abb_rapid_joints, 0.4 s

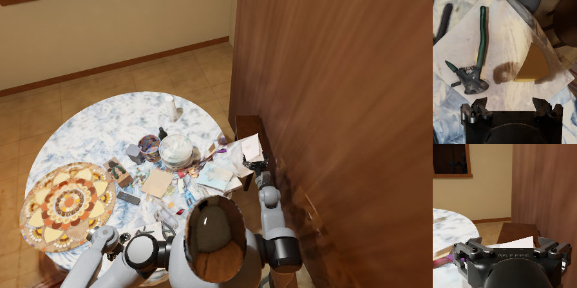R joints -81 79 31 115 8 -25 -6, 548 -226 166, 96 12 -24, 12 -99 0, 102. L joints 164 -50 -88 -140 44 -18 61, 80 441 76, 5 8 -100, -85 53 0, 85. Camera -99 4 1314, 52 -2 -85, -3 -100 1
T_ROB_R: MoveAbsJ [-80.5,79.2,31.0,115.4,8.1,-25.4,-6.0], vmax, fine, tool0;
T_ROB_R: g_MoveTo 101.8;
T_ROB_L: MoveAbsJ [163.7,-49.9,-87.9,-140.5,43.5,-18.2,61.3], vmax, fine, tool0;
T_ROB_L: g_MoveTo 84.8;

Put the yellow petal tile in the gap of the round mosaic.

T_ROB_L: MoveAbsJ [167.8,-63.1,-74.7,-138.5,86.1,-37.2,31.7], vmax, fine, tool0;
T_ROB_L: g_MoveTo 83.6;
